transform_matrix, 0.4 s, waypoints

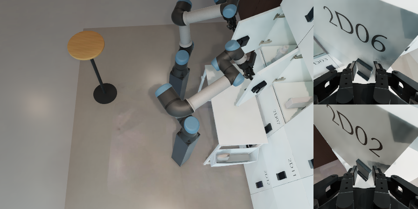R -356 -296 550, -57 28 -77, 44 90 0, 30. L -378 125 549, -62 30 -73, 43 90 0, 33. Camera 301 950 1838, -3 -45 -89, -100 7 0
right matrix: -0.694 0.444 -0.567 -0.356 0.342 0.896 0.283 -0.296 0.633 0.003 -0.774 0.550; gripper: 0.030
left matrix: -0.656 0.435 -0.617 -0.378 0.315 0.901 0.300 0.125 0.686 0.003 -0.728 0.549; gripper: 0.033

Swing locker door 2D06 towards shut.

right matrix: -0.675 0.453 -0.582 -0.380 0.339 0.891 0.301 -0.268 0.655 0.006 -0.756 0.549
left matrix: -0.637 0.445 -0.629 -0.400 0.320 0.895 0.310 0.150 0.702 -0.003 -0.713 0.549
